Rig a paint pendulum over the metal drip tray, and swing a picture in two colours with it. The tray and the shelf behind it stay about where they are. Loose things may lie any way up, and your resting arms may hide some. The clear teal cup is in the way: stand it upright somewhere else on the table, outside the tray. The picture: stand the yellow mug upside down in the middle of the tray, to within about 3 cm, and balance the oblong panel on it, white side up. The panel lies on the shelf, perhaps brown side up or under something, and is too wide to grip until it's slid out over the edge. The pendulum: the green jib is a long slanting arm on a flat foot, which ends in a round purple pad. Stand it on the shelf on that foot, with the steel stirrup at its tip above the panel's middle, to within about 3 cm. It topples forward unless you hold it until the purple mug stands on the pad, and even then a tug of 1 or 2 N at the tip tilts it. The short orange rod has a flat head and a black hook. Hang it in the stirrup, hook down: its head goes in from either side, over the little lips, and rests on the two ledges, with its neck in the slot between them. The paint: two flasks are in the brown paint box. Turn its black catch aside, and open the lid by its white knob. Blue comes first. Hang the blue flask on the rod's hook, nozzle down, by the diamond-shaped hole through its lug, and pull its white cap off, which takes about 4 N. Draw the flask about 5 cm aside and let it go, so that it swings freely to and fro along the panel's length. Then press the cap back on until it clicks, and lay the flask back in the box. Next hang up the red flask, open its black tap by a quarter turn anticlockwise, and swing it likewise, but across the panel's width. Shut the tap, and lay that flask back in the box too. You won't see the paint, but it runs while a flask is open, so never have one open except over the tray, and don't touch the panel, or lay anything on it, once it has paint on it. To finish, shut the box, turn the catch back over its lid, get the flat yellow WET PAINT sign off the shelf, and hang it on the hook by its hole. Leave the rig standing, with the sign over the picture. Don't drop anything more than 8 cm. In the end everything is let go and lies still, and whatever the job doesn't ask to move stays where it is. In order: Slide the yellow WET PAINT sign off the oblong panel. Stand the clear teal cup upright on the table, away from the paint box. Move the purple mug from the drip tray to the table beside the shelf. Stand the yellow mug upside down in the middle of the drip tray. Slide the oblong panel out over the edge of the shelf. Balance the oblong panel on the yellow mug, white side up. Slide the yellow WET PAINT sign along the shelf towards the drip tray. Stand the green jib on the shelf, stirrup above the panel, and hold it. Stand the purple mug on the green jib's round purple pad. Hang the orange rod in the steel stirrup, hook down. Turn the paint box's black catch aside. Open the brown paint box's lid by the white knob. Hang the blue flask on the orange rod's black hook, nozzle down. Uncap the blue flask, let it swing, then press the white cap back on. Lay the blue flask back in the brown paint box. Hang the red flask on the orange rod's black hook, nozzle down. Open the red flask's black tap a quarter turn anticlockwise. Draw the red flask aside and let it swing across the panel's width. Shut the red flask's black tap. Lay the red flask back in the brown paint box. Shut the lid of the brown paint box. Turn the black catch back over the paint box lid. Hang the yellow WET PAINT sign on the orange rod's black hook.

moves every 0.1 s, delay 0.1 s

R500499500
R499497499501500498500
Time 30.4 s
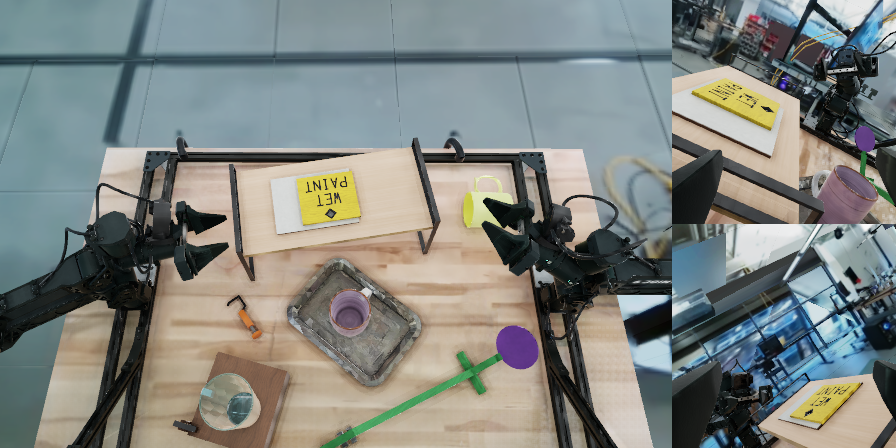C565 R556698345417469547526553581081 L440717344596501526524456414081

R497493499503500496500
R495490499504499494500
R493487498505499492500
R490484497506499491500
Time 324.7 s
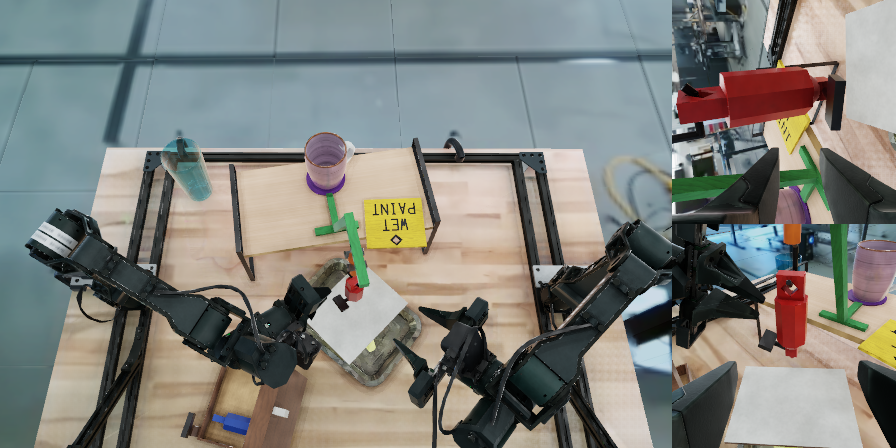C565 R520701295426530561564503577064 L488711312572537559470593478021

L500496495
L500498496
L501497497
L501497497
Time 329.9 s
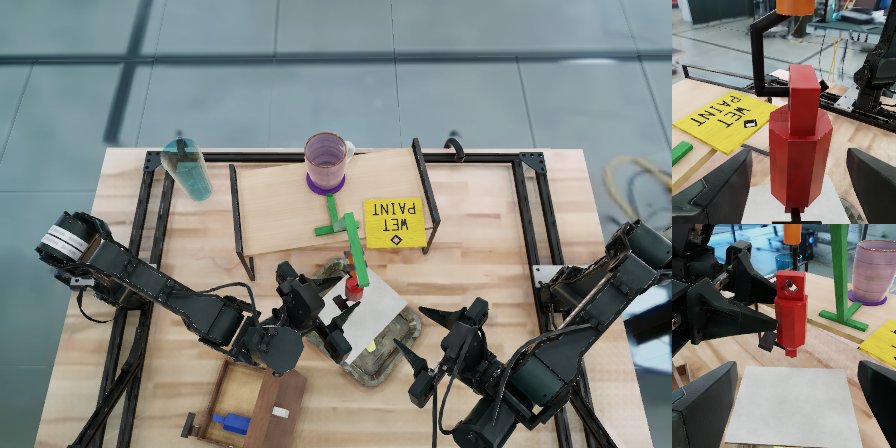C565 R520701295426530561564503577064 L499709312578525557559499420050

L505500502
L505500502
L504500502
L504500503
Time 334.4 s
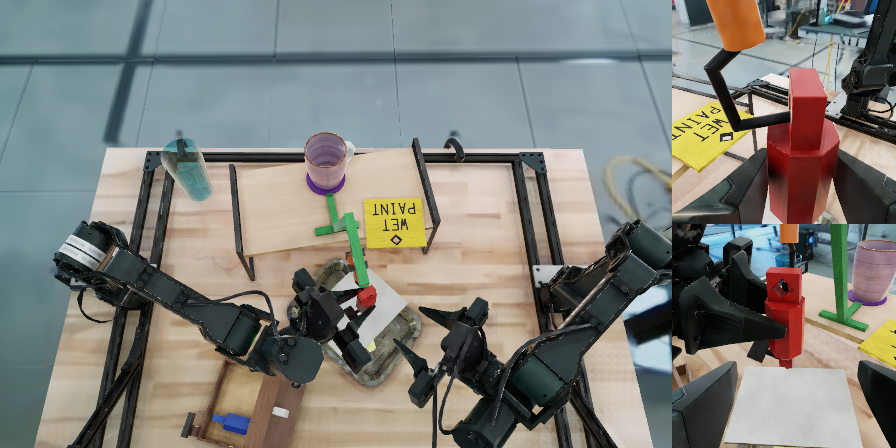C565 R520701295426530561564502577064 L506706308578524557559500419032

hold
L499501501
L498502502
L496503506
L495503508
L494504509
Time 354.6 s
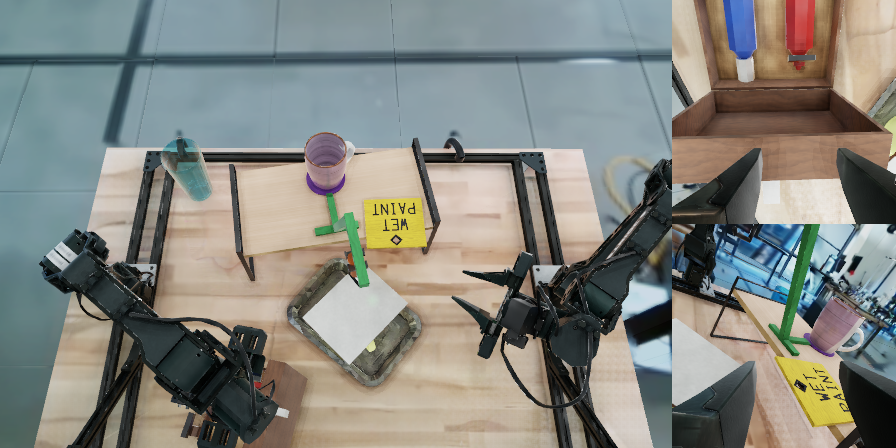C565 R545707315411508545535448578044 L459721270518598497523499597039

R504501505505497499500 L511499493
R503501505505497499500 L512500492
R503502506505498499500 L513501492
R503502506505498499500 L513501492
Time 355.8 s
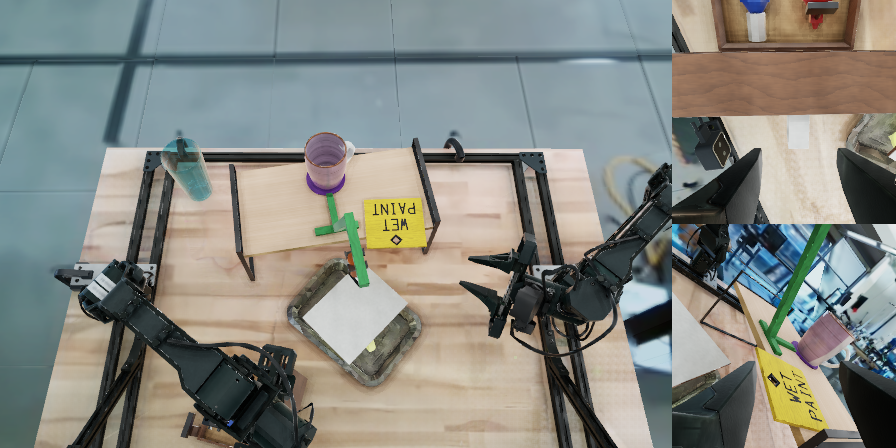C565 R549710323406504534521428566044 L469722263517599497523499597039

R502505513512493497500
R502505512512493497500
R501505512512494498500
R500507511512493498500
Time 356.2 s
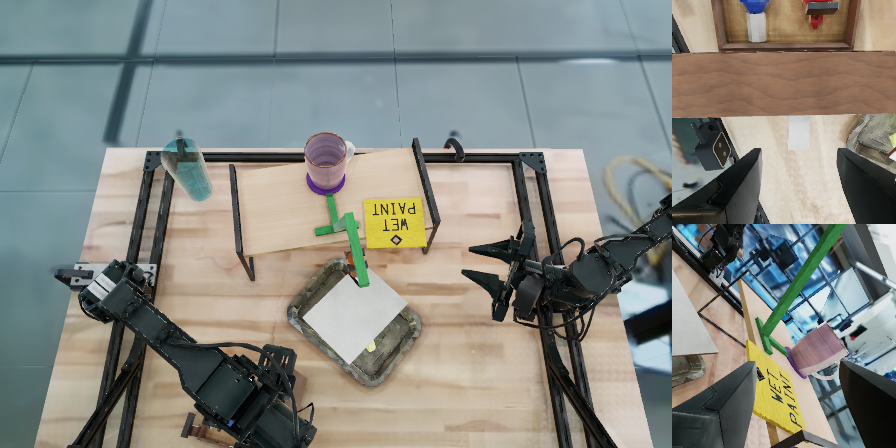C565 R550711328404502527514419557044 L469722263517599497523499597039

R499506512512493498500
R498507511512493498500
R497507511512494498500
R497509510512494498500
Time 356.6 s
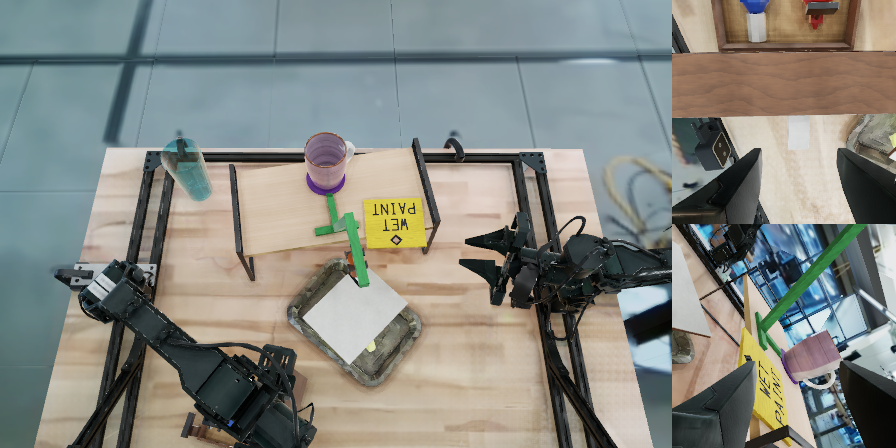C565 R549714333402502520507411544044 L469722263517599497523499597039

R498506506508495498500
R497506506507495498500
R495507508508495498500
R494510509510495498500
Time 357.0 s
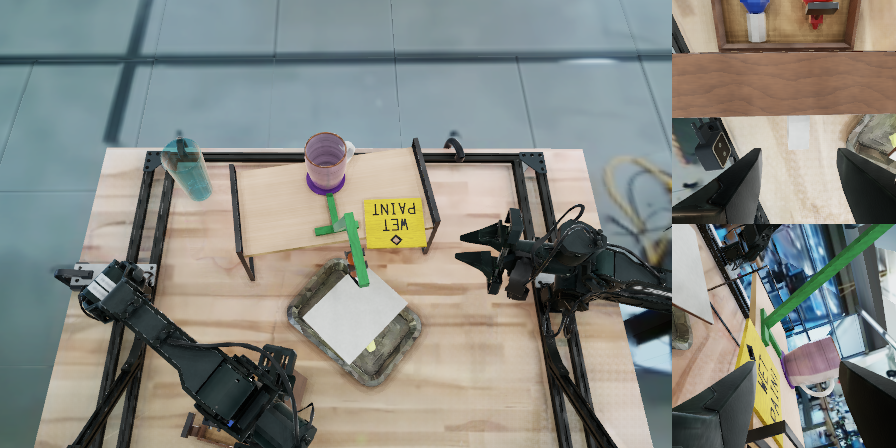C565 R548717336401503513502406534044 L469722263517599497523499597039

R495508508509495499500
R495508508508496499500
R495507507508496499500
R495507506508496499500
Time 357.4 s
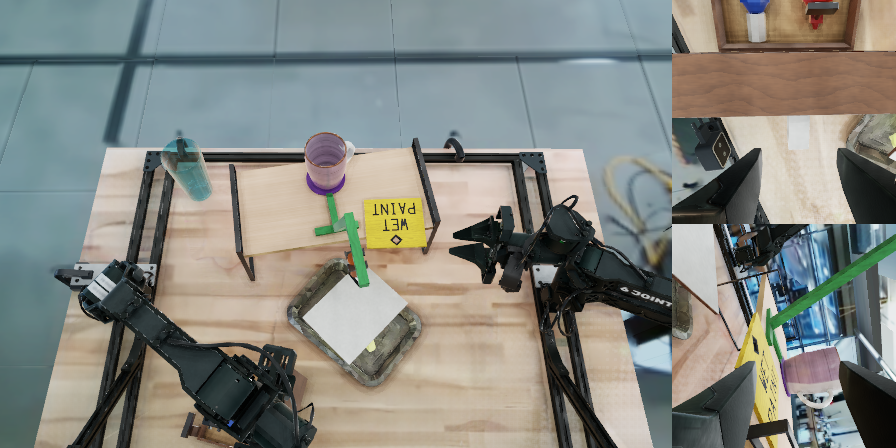C565 R546720340400503507498403522044 L469722263517599497523499597039

R495507506507497499500
R495506505506497499500
R497505504505497500500
R497505503504498501500
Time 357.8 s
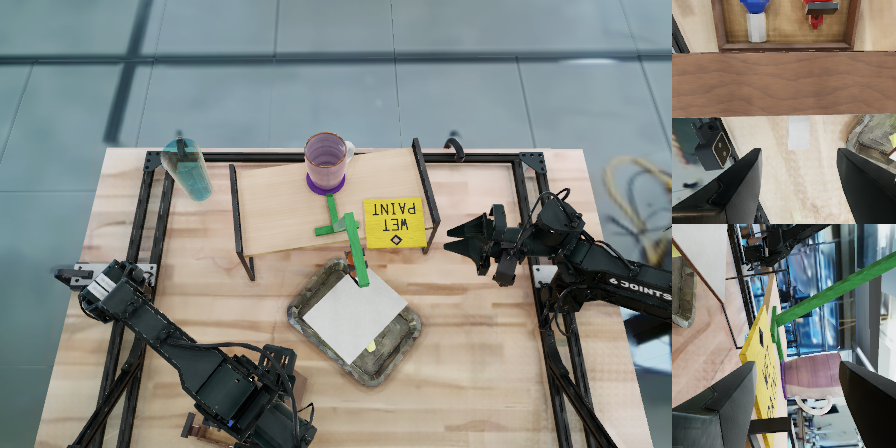C565 R544722342400505503495401512044 L469722263517599497523499597039

R497505502504498500500
R497505503503498501500
R497505503503499501500
R498505501503499501500
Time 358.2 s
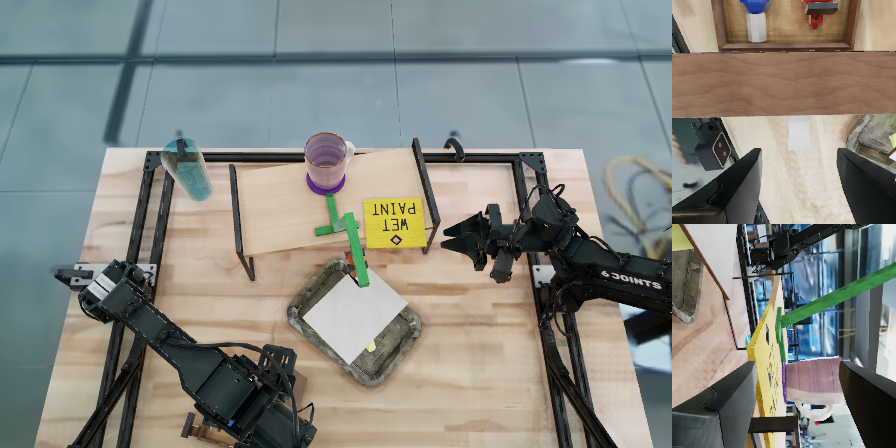C565 R543724343400506500494400508044 L469722263517599497523499597039

R498505501503499501500
R498504502
R498504501502499501500
R499503502502499501500
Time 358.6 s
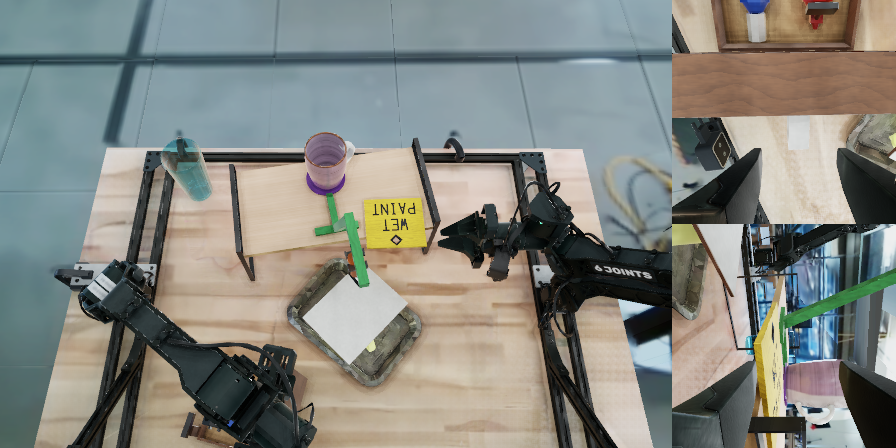C565 R541726344400508499492400506044 L469722263517599497523499597039

R499503502503499501500
R498504501
R498503501502499500500
R498503502502499500500
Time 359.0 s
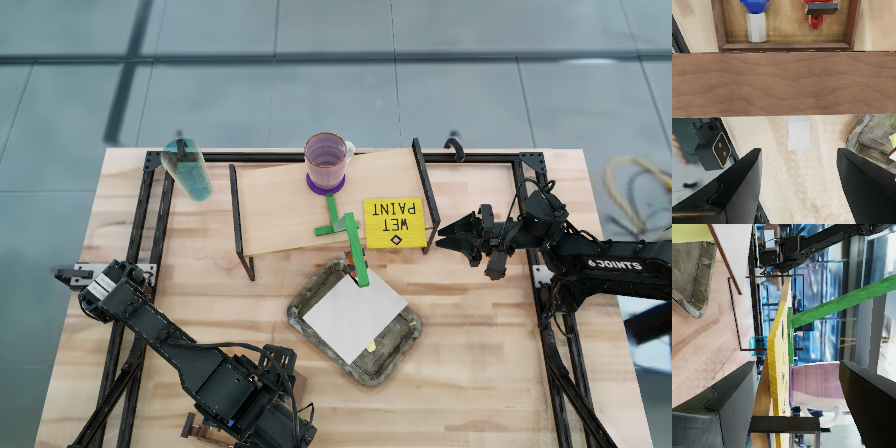C565 R541727345400508498492400503044 L469722263517599497523499597039

R498503502502499500500
R498502502503499500500
R498502501
hold
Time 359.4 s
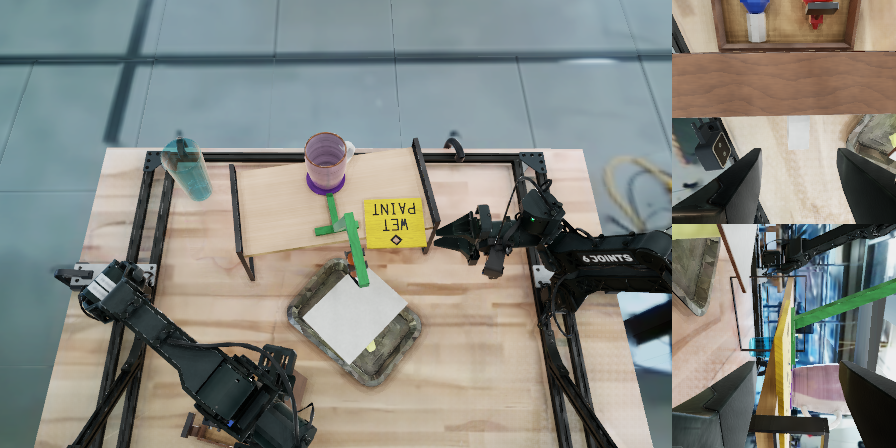C565 R540729346400509497491400500044 L469722263517599497523499597039

hold
hold
hold
L500503500
L500506500
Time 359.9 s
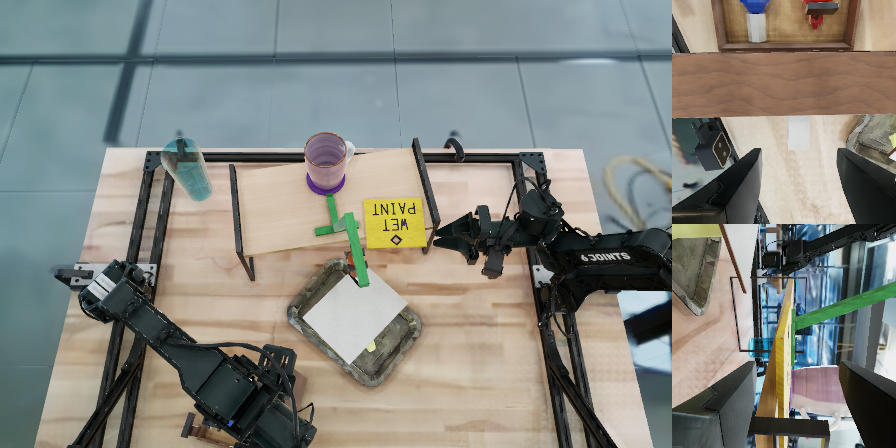C565 R540729346400509496491400499044 L469722263516599497523499597039

L501509500
L502511499
L502513499
L502514500
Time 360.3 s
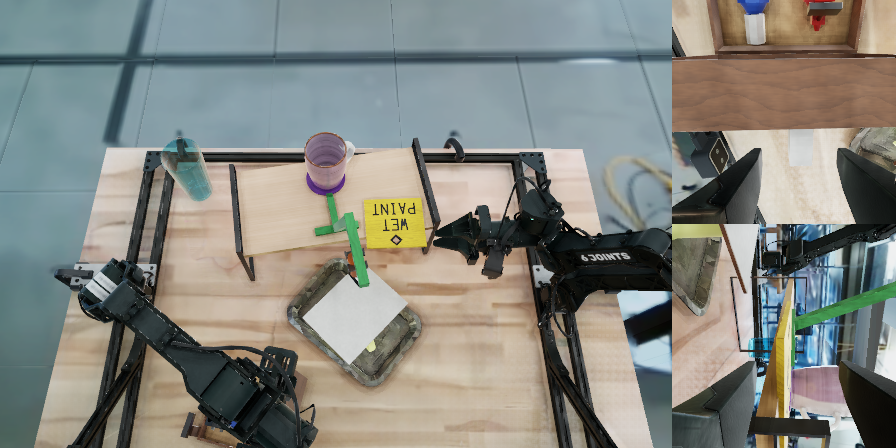C565 R540729346400509496491400499044 L470727263516599497523499597039

L502509499
L501503499500500501495
L501500500500500500495
L501500500500500500494
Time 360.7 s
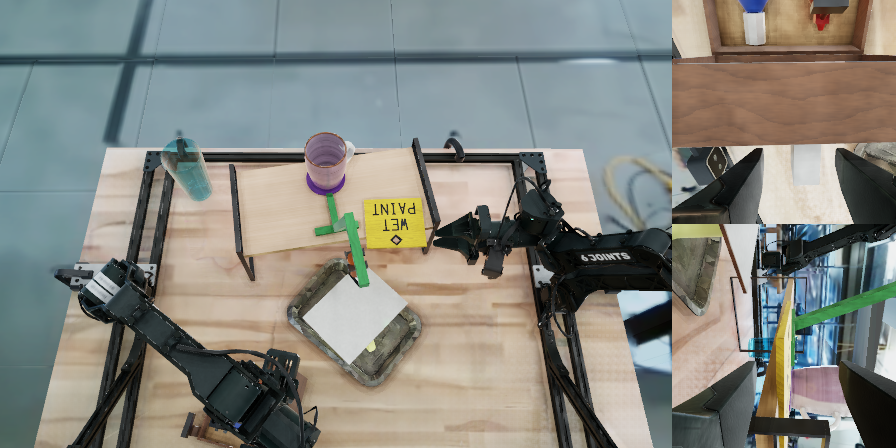C565 R540729346400509496491400499044 L470729263516599497523499597036

L500500500500500500494
L500499500500500500494
L500500500500500500494
L501500500500500500494
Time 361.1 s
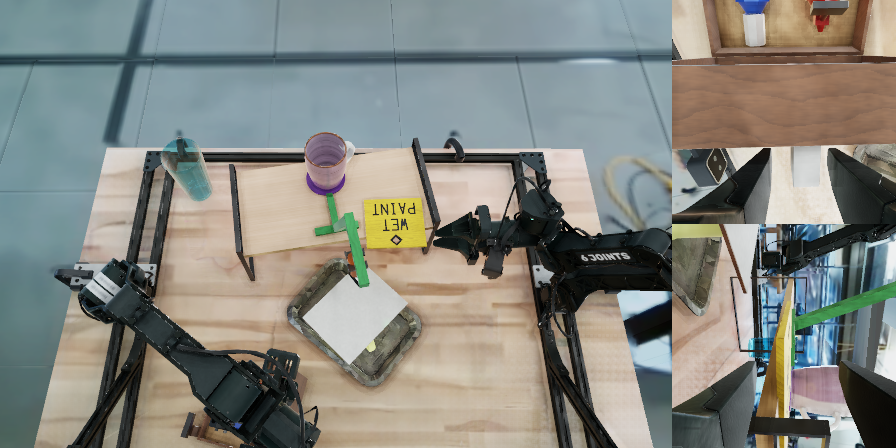C565 R540729346400509496491400499044 L470729263516599497523499597027

L500500500500500500494
L500499500500500500494
L500500500500500500494
L500500500499500500494
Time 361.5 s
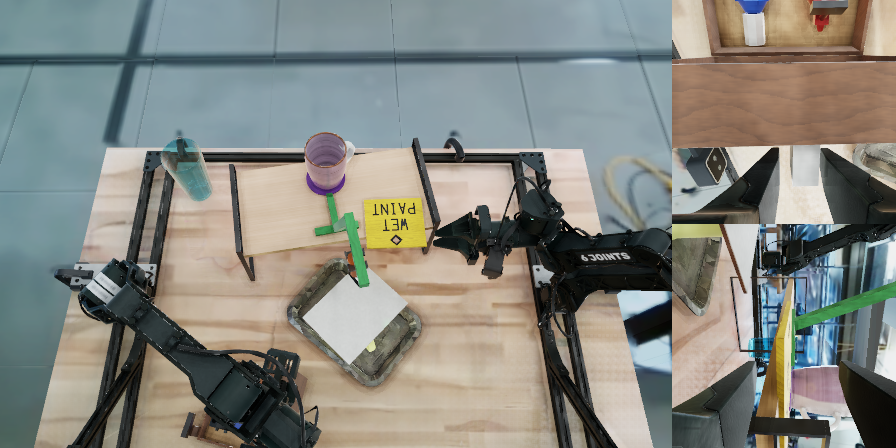C565 R540729346400509496491400499044 L470729263516599497523499597020

L500500500500500500494
L500499500500500500494
L500500500500500500494
L500500499500500500495
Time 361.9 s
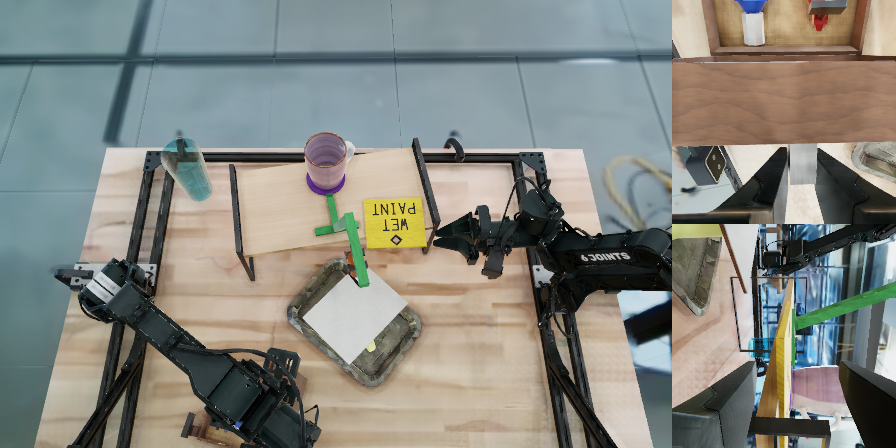C565 R540729346400509496491400499044 L470729263516599497523499597012

hold
hold
L496500501500500500507
L491500502
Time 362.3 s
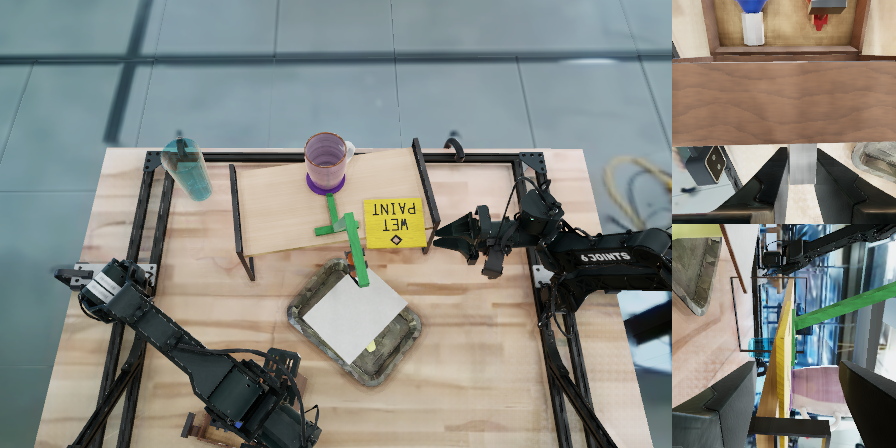C565 R540729346400509496491400499044 L470729263516599497523499597012

L487501503500500502500
L485501503
L484502504
L486502503501500502500
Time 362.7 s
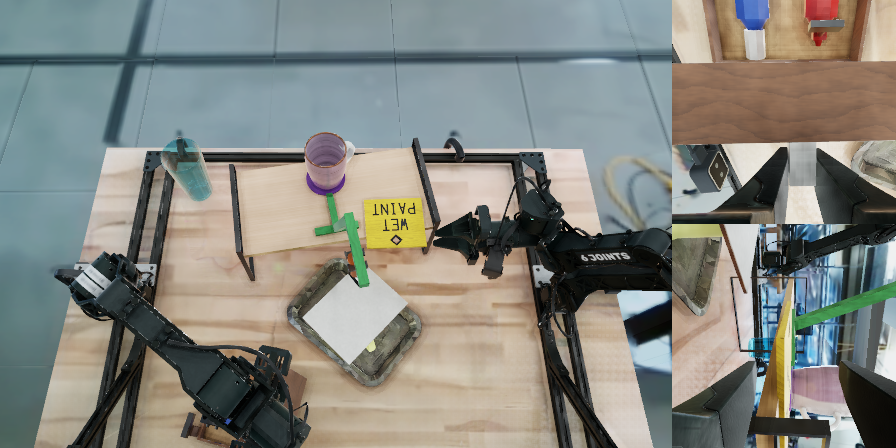C565 R540729346400509496491400499044 L465729264515599497523500597012

L486503503
L485504503501500502500
L484504503
L485504504500500502500
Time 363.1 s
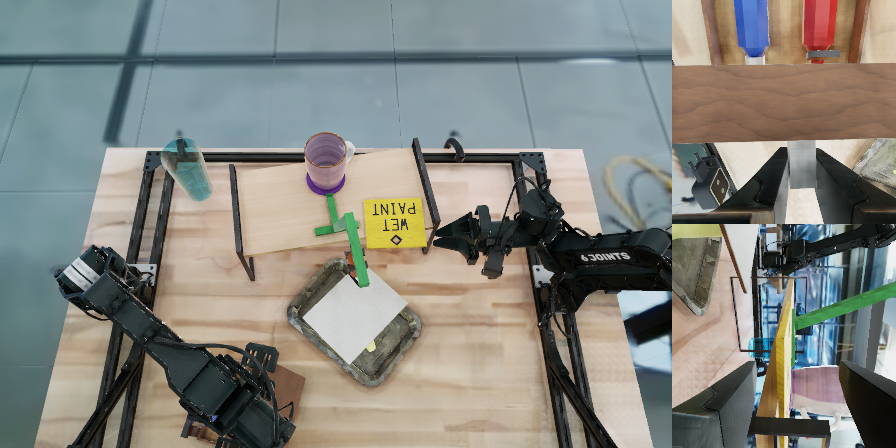C565 R540729346400509496491400499044 L459730266513599498523499597012

L485504504500500503500
L489503503
L489504502
L487506502501500502500
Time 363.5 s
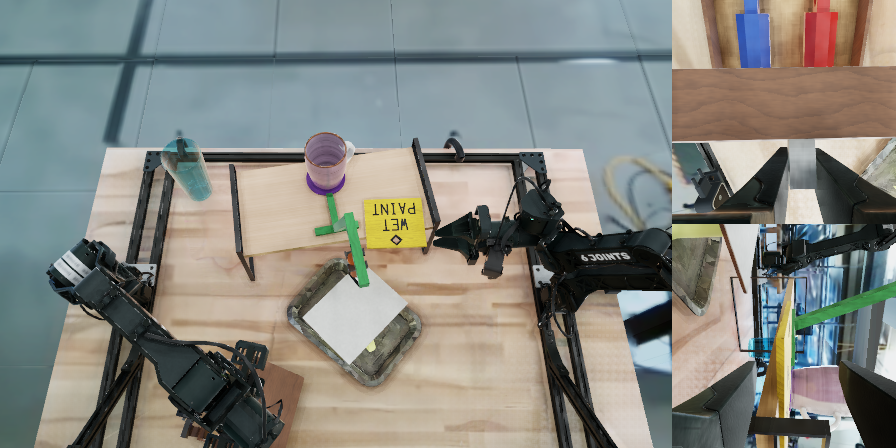C565 R540729346400509496491400499044 L455731267511599498523500597012

L486507503
L486507504501500502500
L486507504
L490505503500500502500
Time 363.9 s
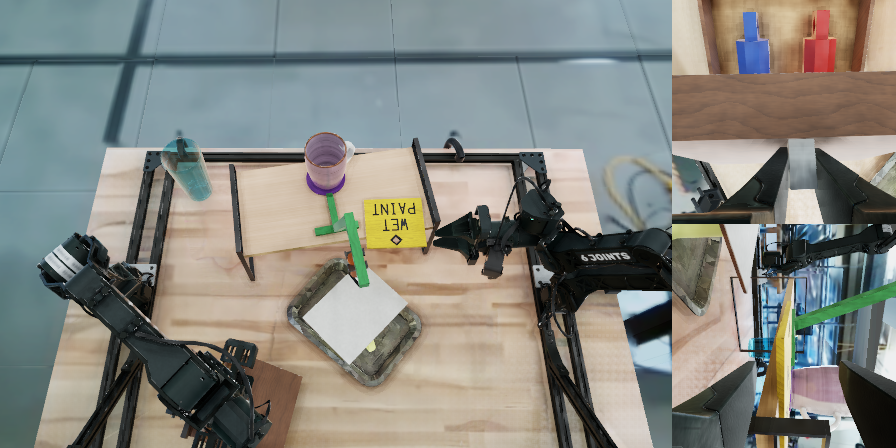C565 R540729346400509496491400499044 L449733268510600498523499597012

L490507503
L489508503501500502500
L487510503
L487510503501499502500
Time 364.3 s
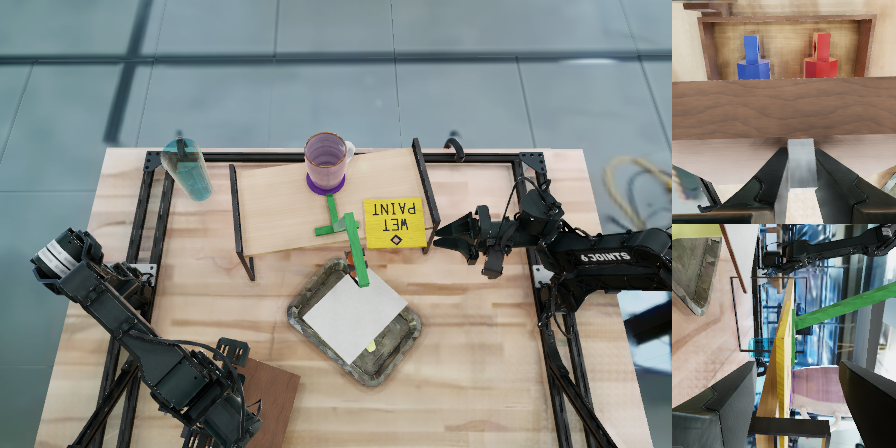C565 R540729346400509496491400499044 L445736269507600499523499597012

L487510503
L491507502500500502500
L492508502
L491510502501500502500
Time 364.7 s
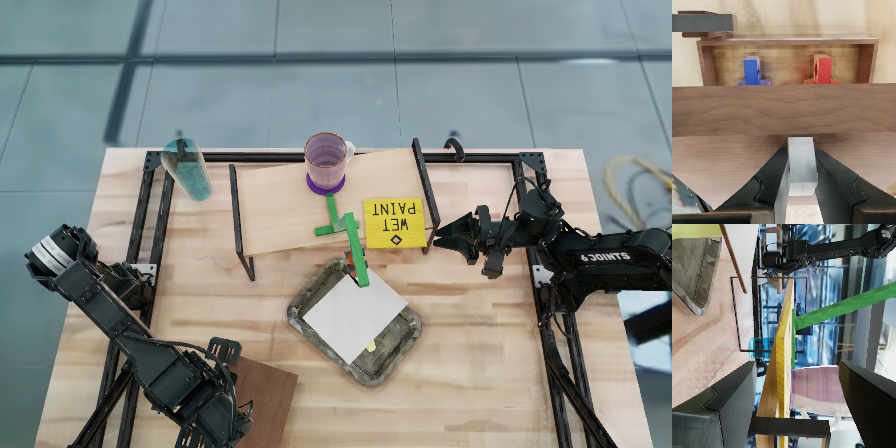C565 R540729346400509496491400499044 L441738270506600499523500597012

L490513503
L490512503501500502500
L490512503
L494508502
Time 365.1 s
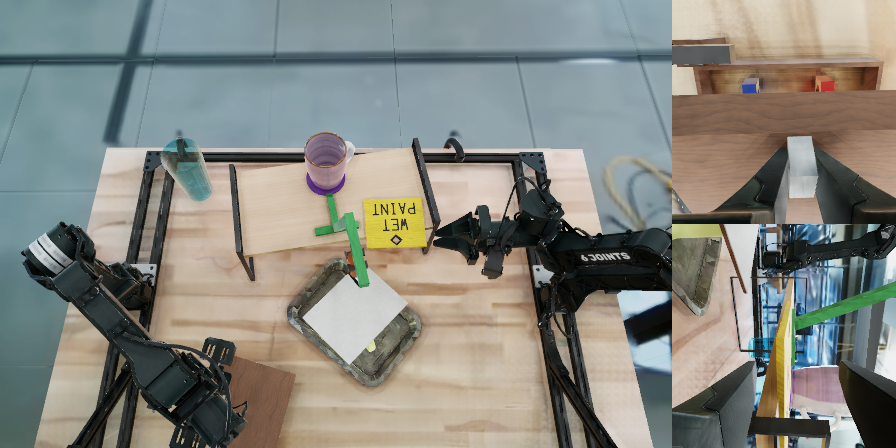C565 R540729346400509496491400499044 L437743271503600500523499597012

L493509502501500502500
L493511502
L491513503
L493512502500500502500
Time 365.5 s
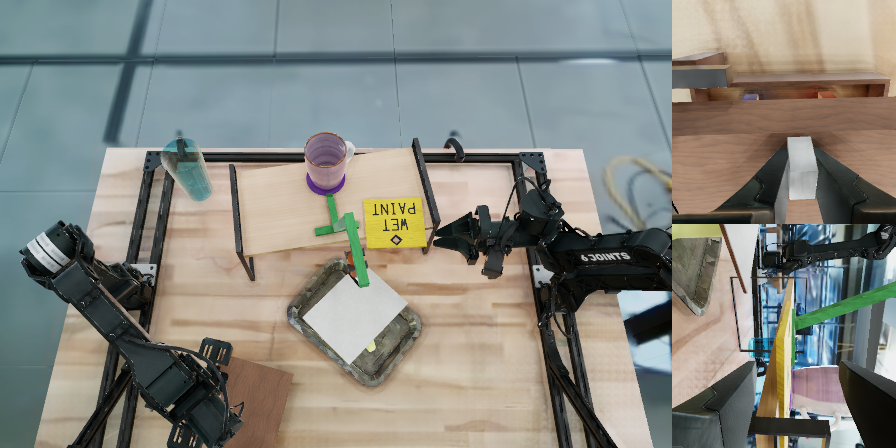C565 R540729346400509496491400499044 L435747272502600500523499597012

L493512502
L494513502501500502500
L495509502
L497506501501499501509
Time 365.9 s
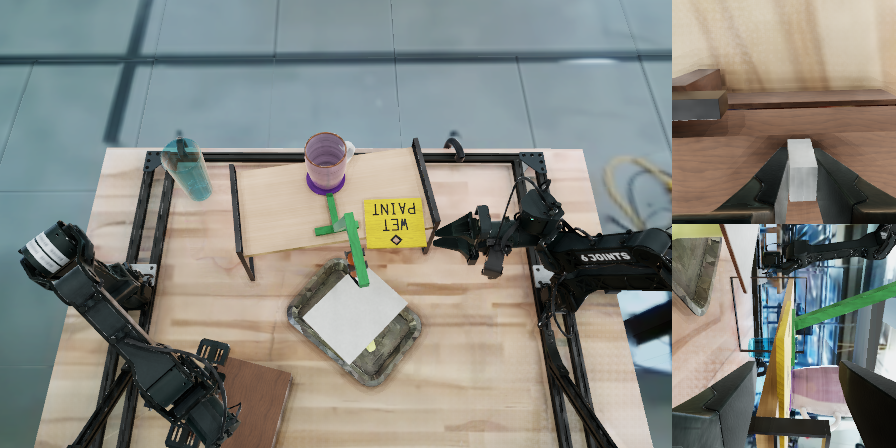C565 R540729346400509496491400499044 L432751272500600500523500597012

L498506501
L498507501500500501514
L498506501500500501509
L500505500500500500519
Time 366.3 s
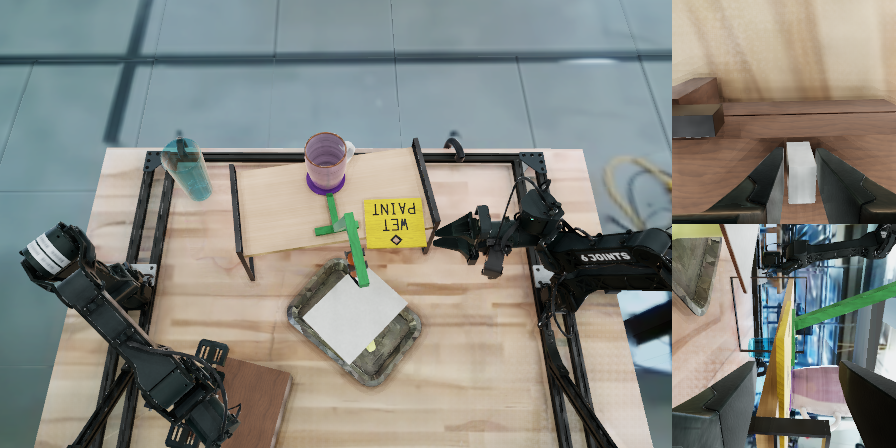C565 R540729346400509496491400499044 L431753273499600501523499597020

L500504500500500500513
L499503501501500500509
L499503501
L499498500
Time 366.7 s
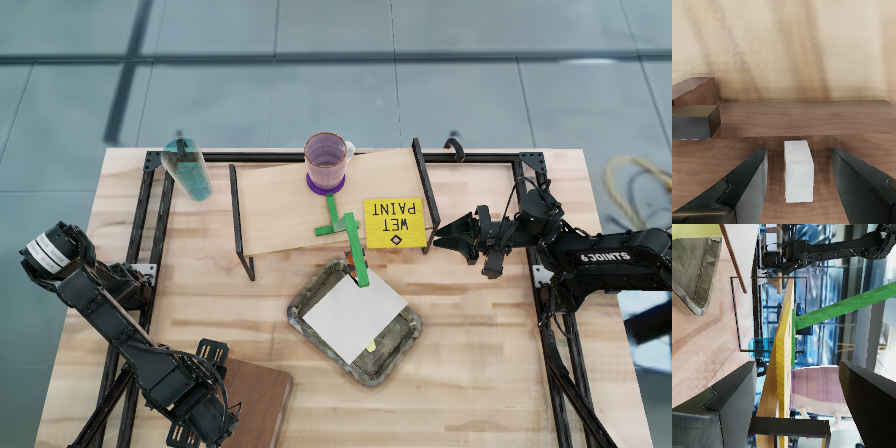C565 R540729346400509496491400499044 L432754273500600501523499597034

L499494501
L499489500
L500485500
L500484500
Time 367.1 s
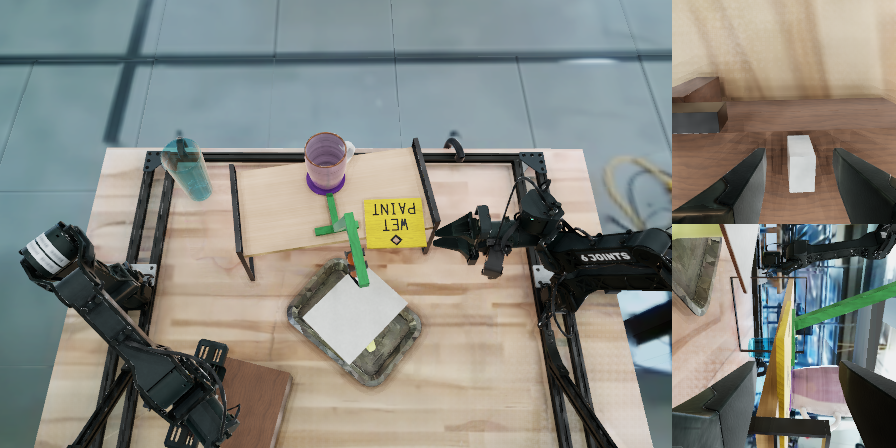C565 R540729346400509496491400499044 L431750272499600501523499597035

L500485501
L500488500
L500494500
hold
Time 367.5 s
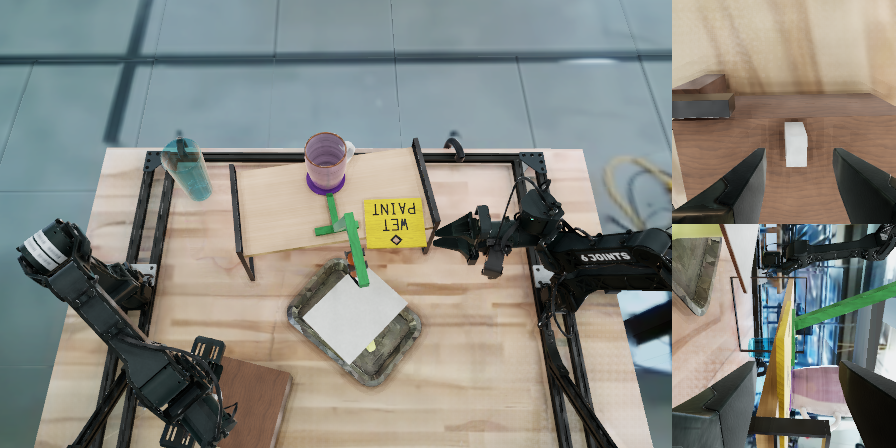C565 R540729346400509496491400499044 L431746272499600501523499597035

hold
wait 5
L500499499500497500500
L498499499500494500500
L498499497500491501500
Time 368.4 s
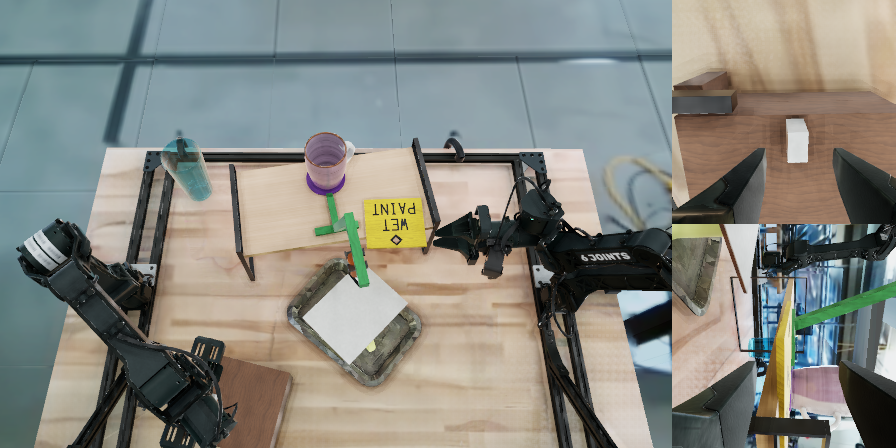C565 R540729346400509496491400499044 L431746272499600501521499598035

L498499496500488501500
L497498495499486500500
L497497495499483500500
L496497494500481501500
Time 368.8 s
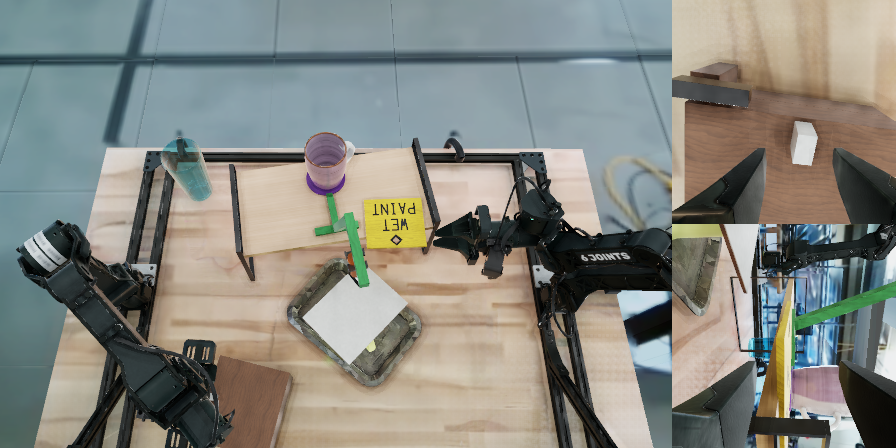C565 R540729346400509496491400499044 L430745270499600501501499600035

L496497494500480501500
L496497493500479501500
L495497492500477501500
L495497492500476501500
